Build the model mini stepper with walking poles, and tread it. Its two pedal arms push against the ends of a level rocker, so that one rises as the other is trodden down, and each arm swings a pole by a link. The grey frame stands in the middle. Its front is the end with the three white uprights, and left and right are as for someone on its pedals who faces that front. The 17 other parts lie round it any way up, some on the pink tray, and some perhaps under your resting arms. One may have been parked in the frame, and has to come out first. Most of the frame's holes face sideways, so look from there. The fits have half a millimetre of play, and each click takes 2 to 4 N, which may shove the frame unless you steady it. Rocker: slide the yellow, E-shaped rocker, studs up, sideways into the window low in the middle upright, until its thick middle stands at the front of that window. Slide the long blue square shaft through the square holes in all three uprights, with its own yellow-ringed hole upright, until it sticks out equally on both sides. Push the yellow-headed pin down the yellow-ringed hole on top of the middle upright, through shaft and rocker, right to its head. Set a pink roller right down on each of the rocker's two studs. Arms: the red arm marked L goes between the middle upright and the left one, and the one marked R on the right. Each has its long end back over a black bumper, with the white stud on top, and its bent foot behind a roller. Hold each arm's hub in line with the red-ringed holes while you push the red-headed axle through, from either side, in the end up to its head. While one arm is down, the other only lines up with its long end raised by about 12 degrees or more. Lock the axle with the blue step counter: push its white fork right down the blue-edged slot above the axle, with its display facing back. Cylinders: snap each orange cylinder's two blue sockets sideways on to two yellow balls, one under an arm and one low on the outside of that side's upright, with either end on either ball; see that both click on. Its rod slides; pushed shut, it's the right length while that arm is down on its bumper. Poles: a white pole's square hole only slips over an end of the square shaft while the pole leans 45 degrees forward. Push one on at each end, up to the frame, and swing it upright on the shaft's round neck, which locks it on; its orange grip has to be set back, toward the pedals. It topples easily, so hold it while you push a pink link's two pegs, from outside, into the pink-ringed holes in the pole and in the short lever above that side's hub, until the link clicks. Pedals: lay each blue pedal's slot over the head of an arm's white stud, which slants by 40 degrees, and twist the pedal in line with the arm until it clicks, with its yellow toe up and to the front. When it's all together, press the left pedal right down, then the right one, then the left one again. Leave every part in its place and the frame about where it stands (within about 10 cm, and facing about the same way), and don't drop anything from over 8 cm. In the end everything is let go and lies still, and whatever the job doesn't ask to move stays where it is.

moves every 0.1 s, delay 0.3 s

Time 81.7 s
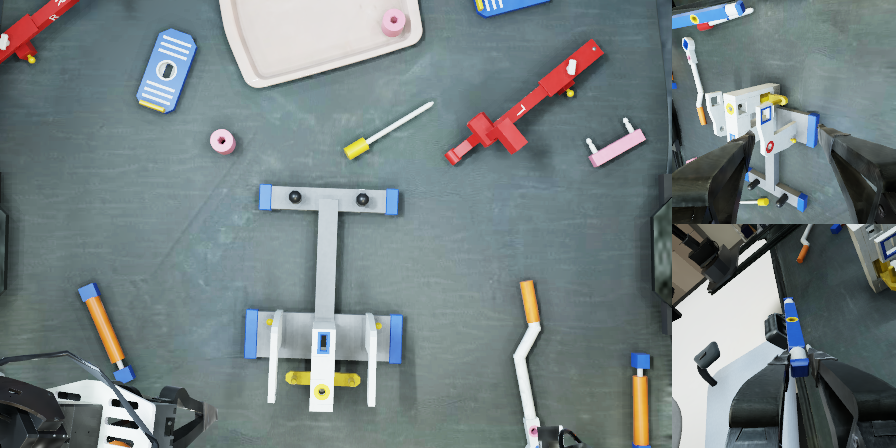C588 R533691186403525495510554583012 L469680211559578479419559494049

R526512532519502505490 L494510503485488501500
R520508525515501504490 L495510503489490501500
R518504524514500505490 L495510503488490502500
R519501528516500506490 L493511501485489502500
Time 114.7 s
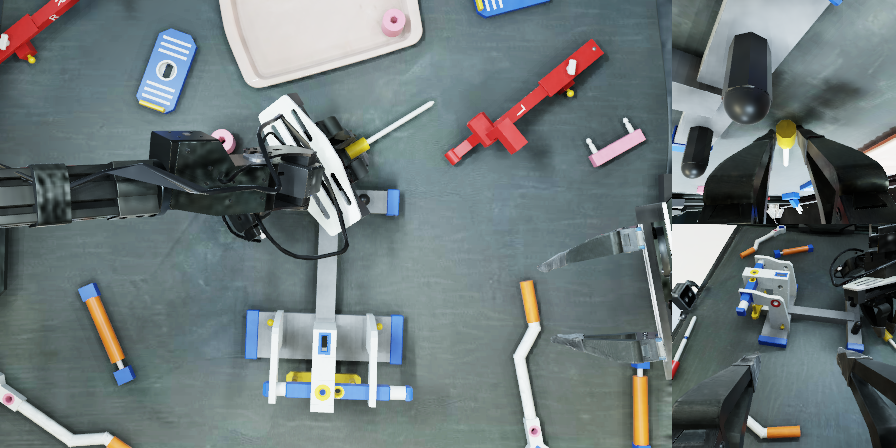C588 R551671238409538485483501599058 L510715279540588525446500584014

hold
L498486499
L498472500499499501490
L496466499496494500490
L498466498494489498490
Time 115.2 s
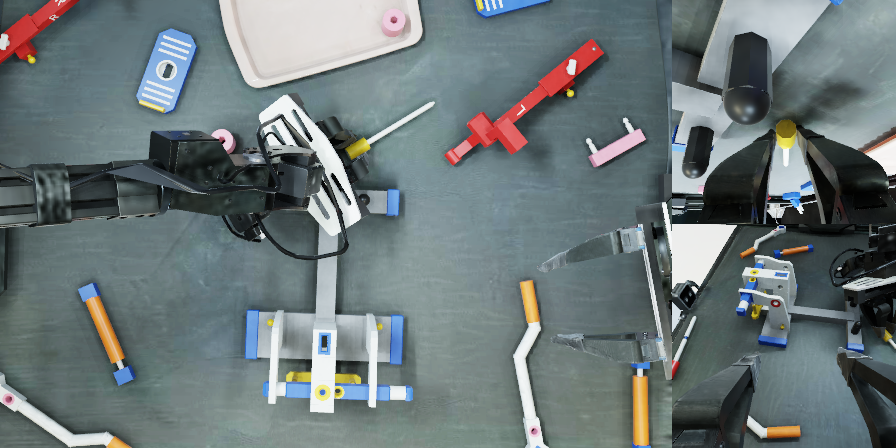C588 R551671238409538485483501599058 L510715279540588525447500585014

L496468496491485497490
L494468493489483497490
L492468490487483498490
L492467488486483498490
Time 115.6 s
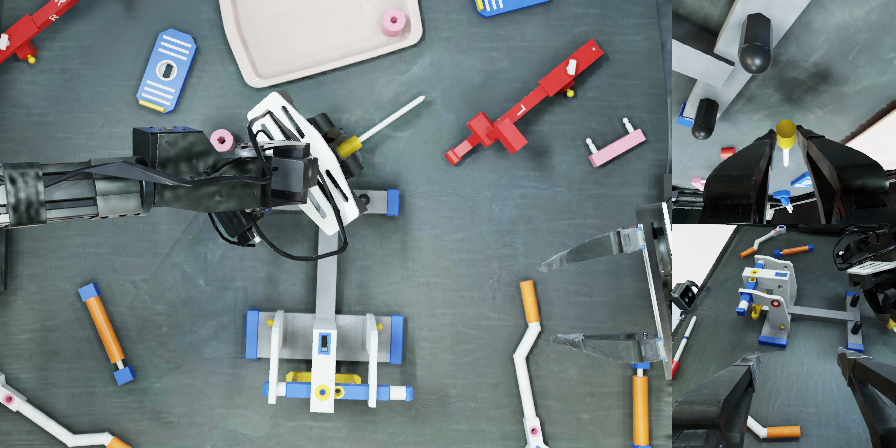C588 R551671238409538485483501599058 L507708278536591523440503580014

L491467486485483498490
L491467484485483498490
L490466481484483499490
L490465480484484499490
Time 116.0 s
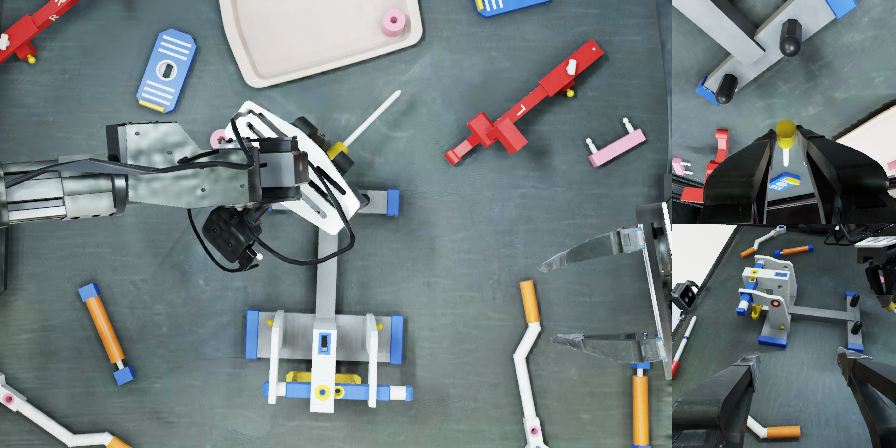C588 R551671238409538485483501599058 L503700275531594516425514564014

L489465477483485500490
L489464475483486499490
L487462473482486500490
L487461471481487501490
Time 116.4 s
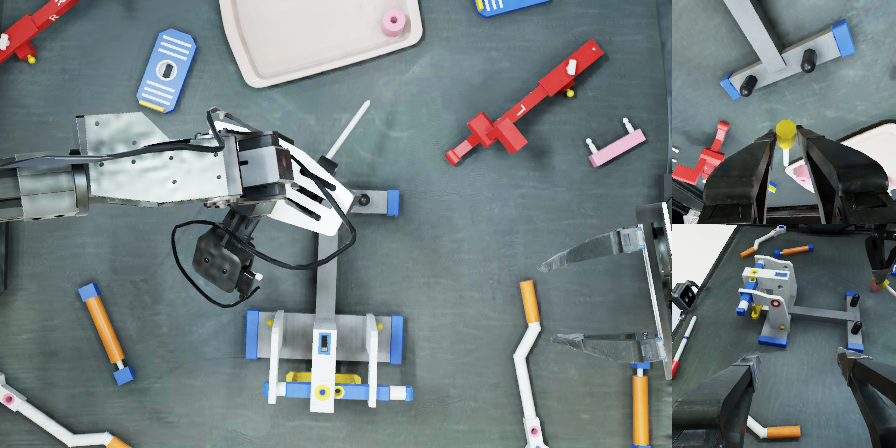C588 R551671238409538485483501599058 L498691269528596504413523544014

L485460469480488501490
L484458467480489501490
L483456465480490502490
L482455463479492503490
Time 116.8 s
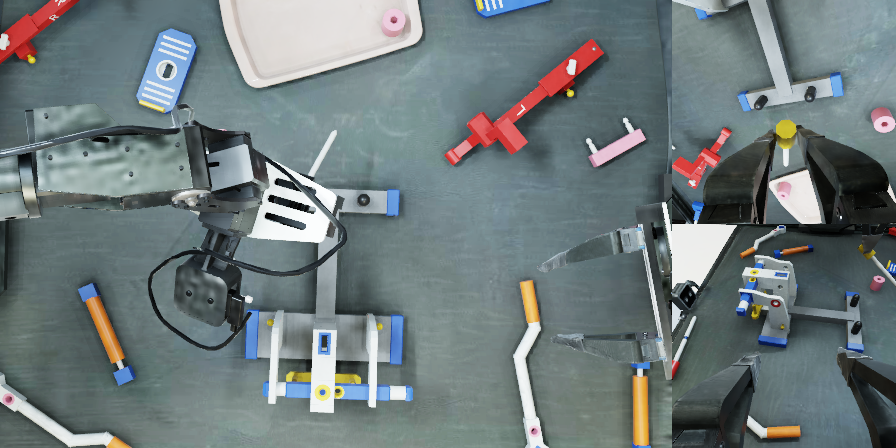C588 R551671238409538485483501599058 L492680260526596488407528524014

L484458461478494503490
L487460460478495503490
L499470460478495503490
L507479459478496504490
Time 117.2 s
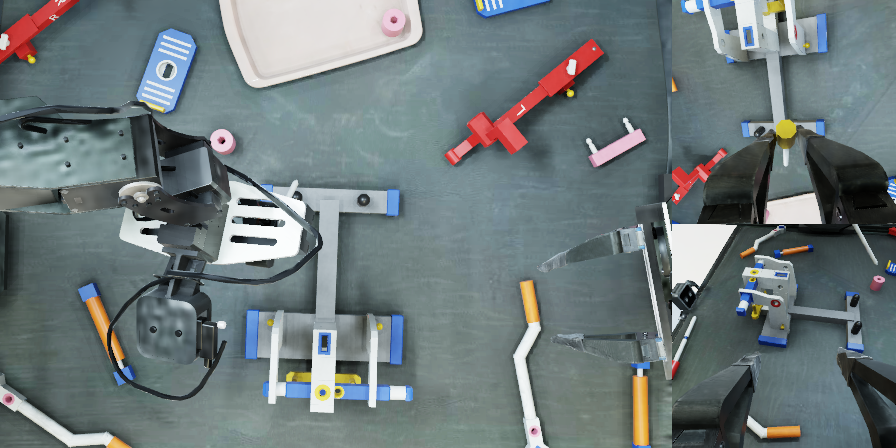C588 R551671238409538485483501599058 L486668248524592468404527506014

L517489458477497505490
L521496457477498506490
L524499458477498506490
L524498459478497506490
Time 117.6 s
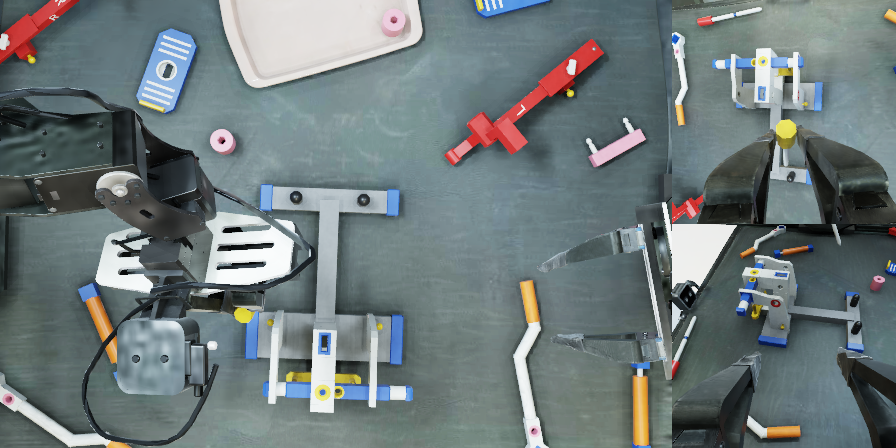C588 R551671238409538485483501599058 L485659236523582448403522492014

L517497471485498504490
L515496474487498503490
L516496476487498503490
L513495479489499503490
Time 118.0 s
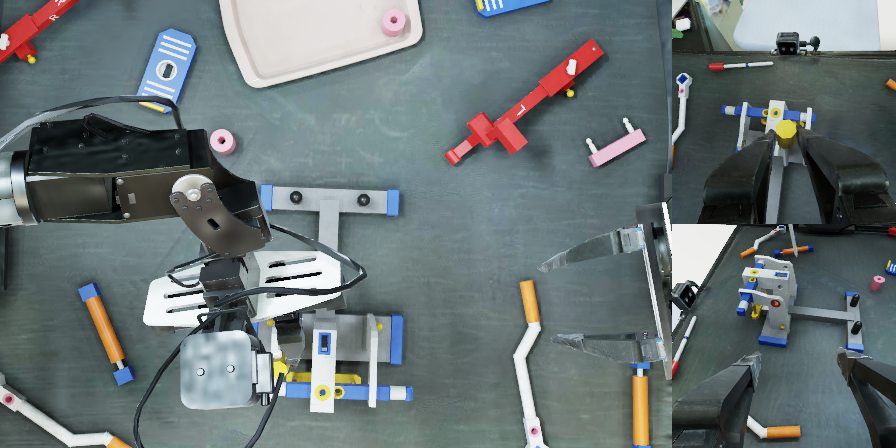C588 R551671238409538485483501599058 L492661225520568430402512484014

L511496481490499503490
L511495482490499502490
L508495484492500501490
L507496486494500501490
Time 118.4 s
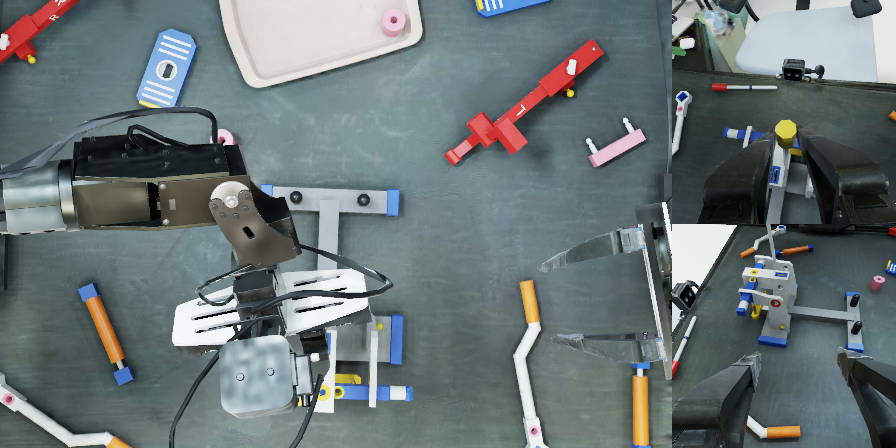C588 R551671238409538485483501599058 L496661219519560422402505480014

L507495487494500501490
L506494488495500501490
L504498490496500500490
L503500492
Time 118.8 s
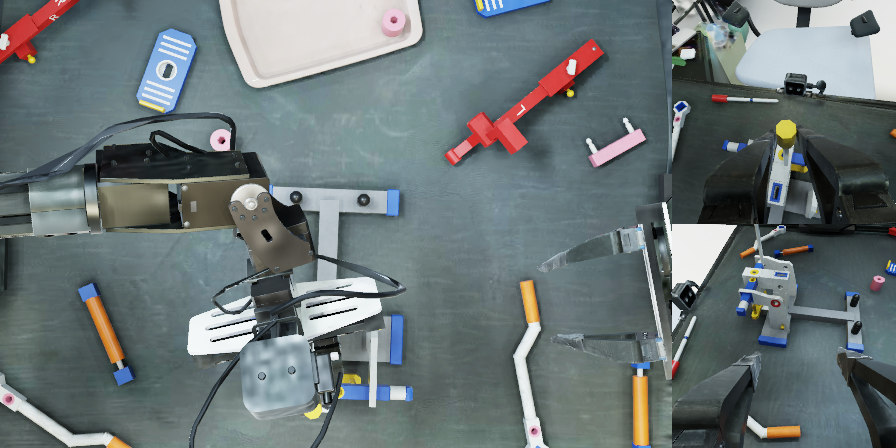C588 R551671238409538485483501599058 L499662216519555418402501478014

L501503493
L500506493
L500505493
L499502493
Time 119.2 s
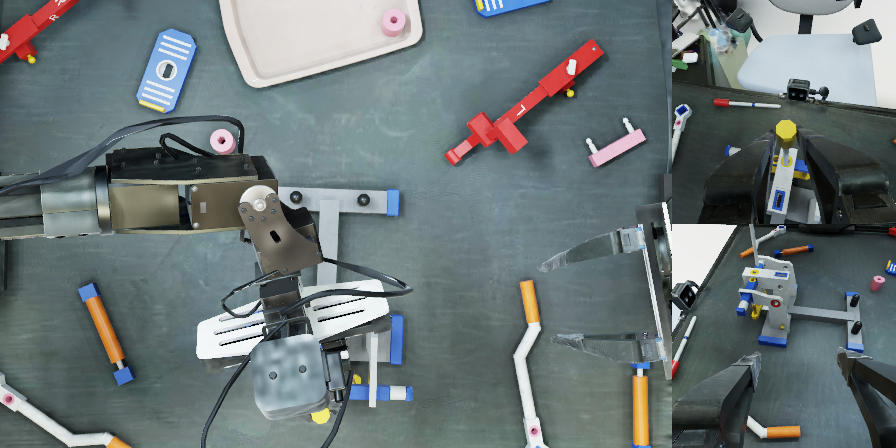C588 R551671238409538485483501599058 L500662215520552417403500477014

L499499493
L499499493
L499498493
L499498493
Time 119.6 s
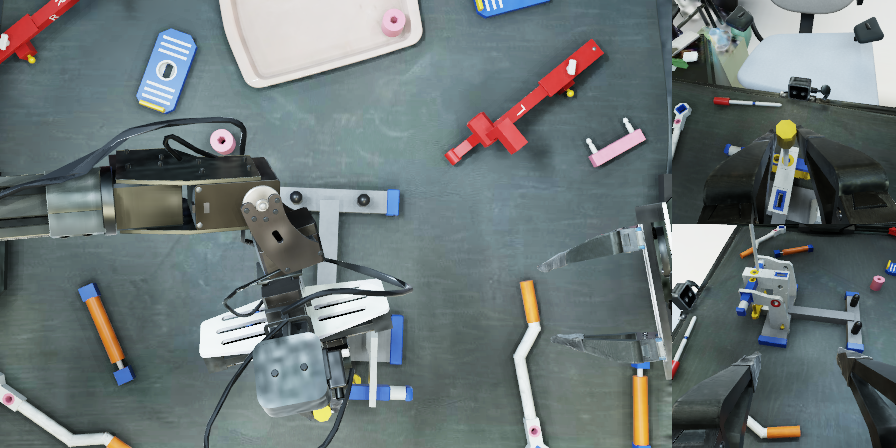C588 R551671238409538485483501599058 L500664215520552417403500477014

L499499494
L499499496
hold
hold
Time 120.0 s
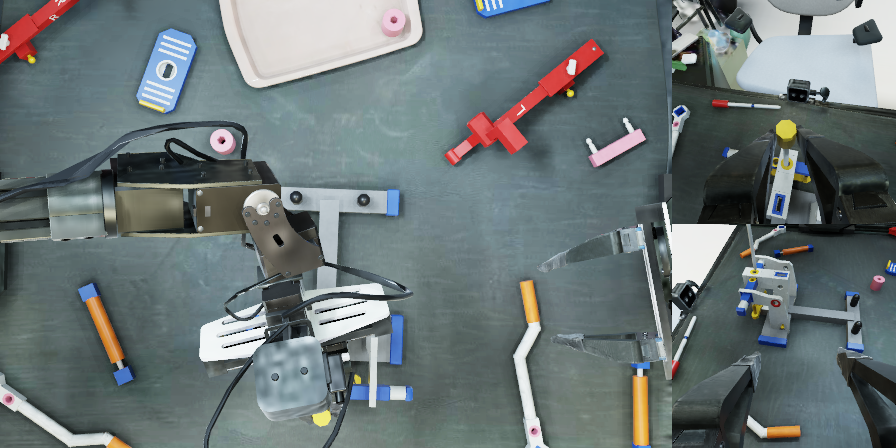C588 R551671238409538485483501599058 L500664214519552417403500477014

hold
L500500500
L500499502
L500500502
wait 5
L501499502501499501490
L502500501
hold
L501498500
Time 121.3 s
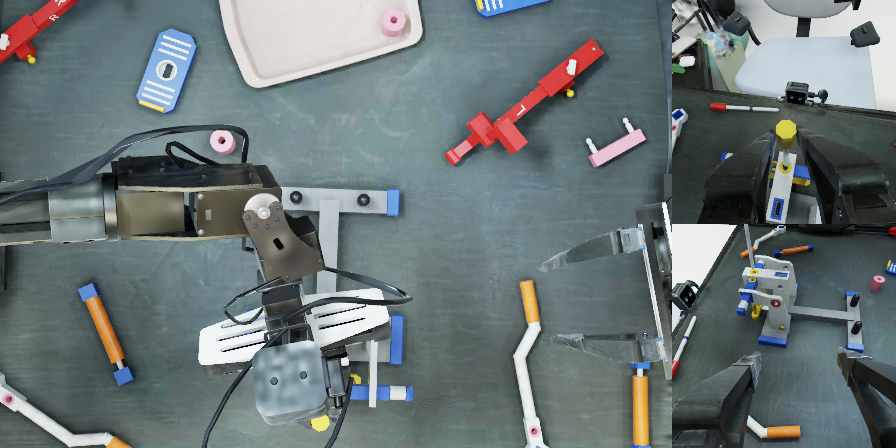C588 R551671238409538485483501599058 L500663213519551416402500478014

hold
L501498501
hold
hold
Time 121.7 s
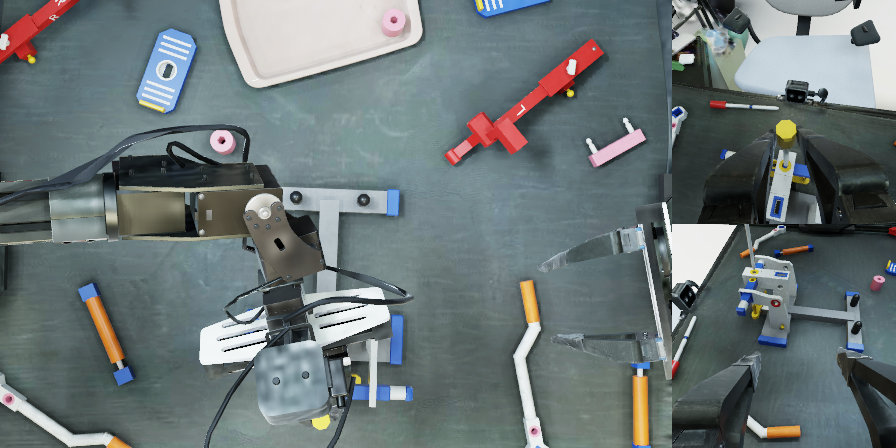C588 R551671238409538485483501599058 L500664214519552417403499478014

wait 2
L500502500
L500504500
L500506500
L500508500500499500490
L499509500
L499513500
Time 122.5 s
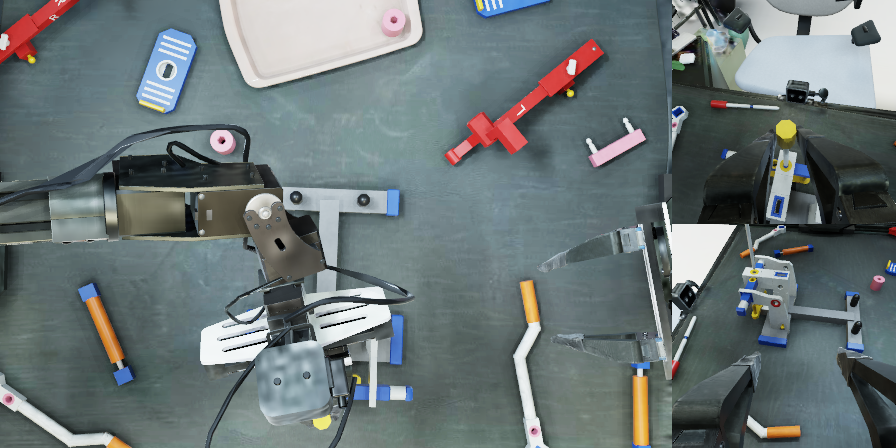C588 R551671238409538485483501599058 L500663214519552417403499477014

L498515500
L498518500
L499522500
L500525501
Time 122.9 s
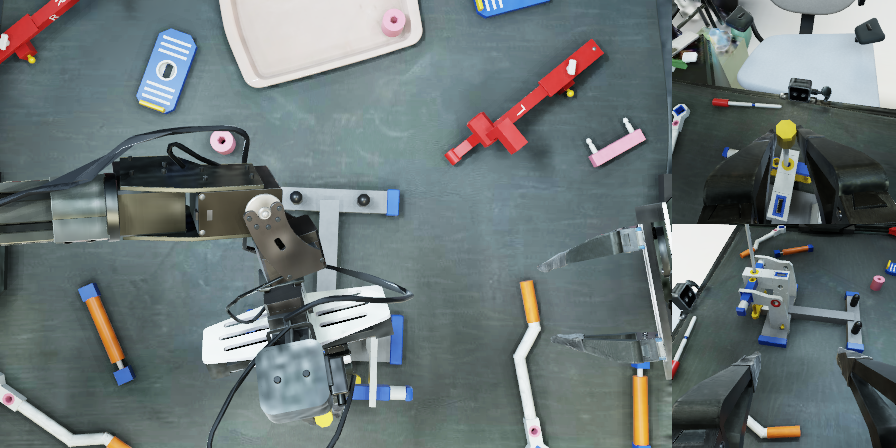C588 R551671238409538485483501599058 L501665214520552417403500476014

L499529502
L499533503
L498538503503500502490
L498543504504500503490
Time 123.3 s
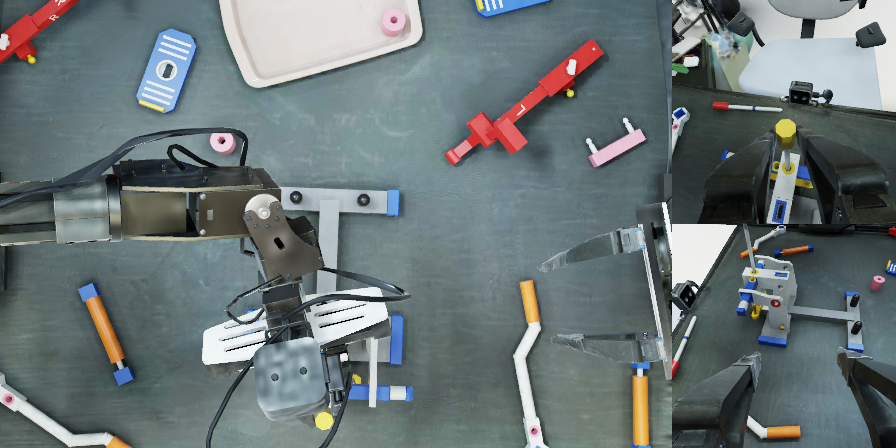C588 R551671238409538485483501599058 L501666213521549416403501476014

L497548505504500505490
L496552507505501506490
L495557508506501507490
L495561509506500508490
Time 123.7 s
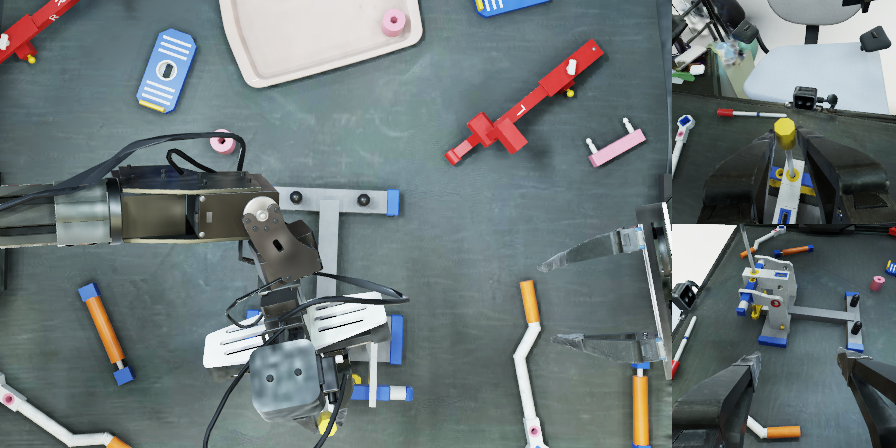C588 R551671238409538485483501599058 L502666211523546414403504476015

L494561511507500509490
L492564513508500509490
L491567514508500510490
L492569516508500510490
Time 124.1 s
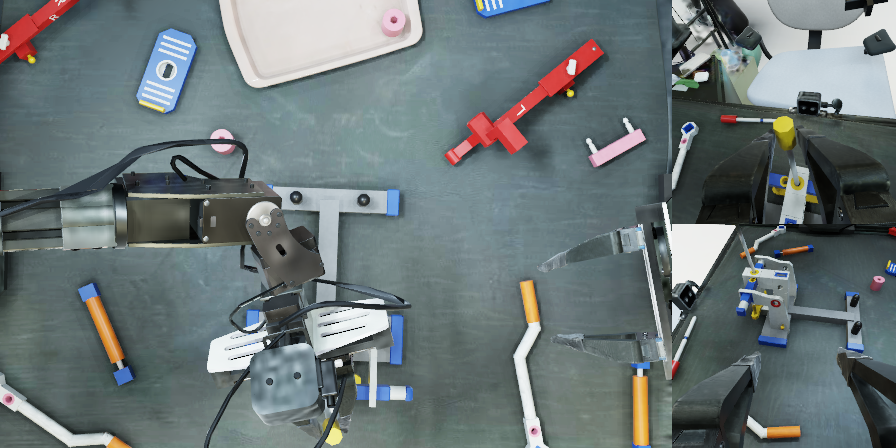C588 R551671238409538485483501599058 L503667210525544413403507476015

L491568518508500511490
L490568519509500512490
L490570521510500512490
L490569524510499512490
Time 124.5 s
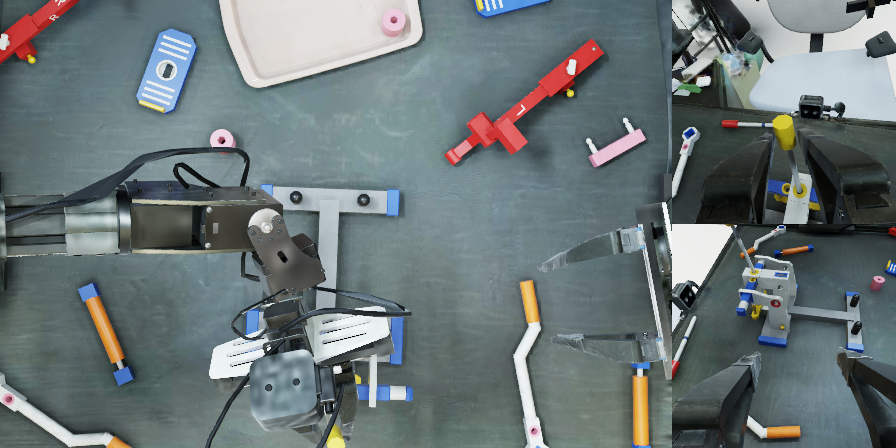C588 R551671238409538485483501599058 L503667208525542413403508476016

L491566526509498512490
L492563529509497511492
L500500500500500500492
L500500500500500500492
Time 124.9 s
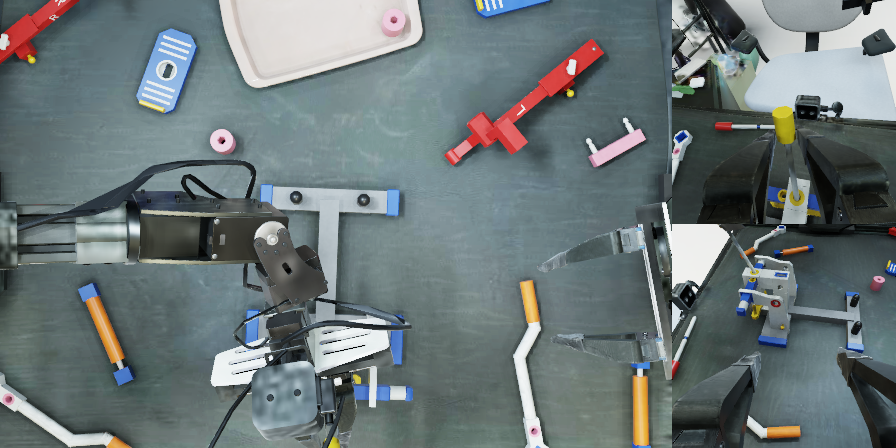C588 R551671238409538485484501599058 L503670206523542412403508478015

L499502503
L500502503
L500499504
L500496504500500500490
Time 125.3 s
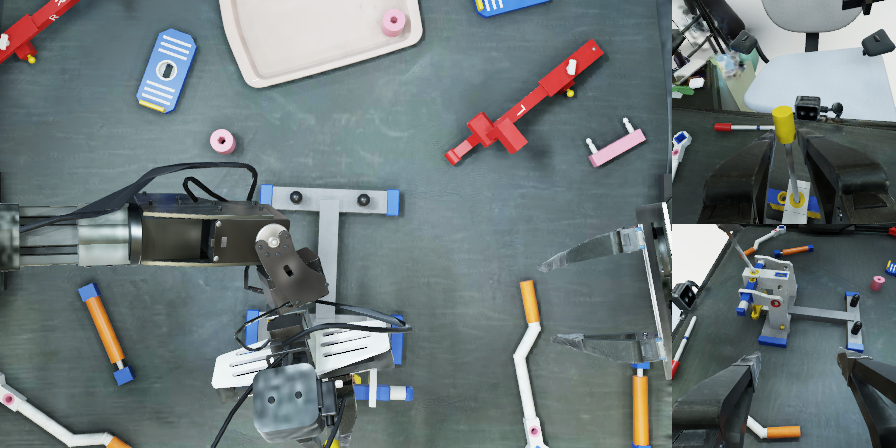C588 R551671238409538485484501599058 L503670205523542412403508478014

L500496504498500500490
L499496505497500499490
L500497507496499499490
L500498507495499499490
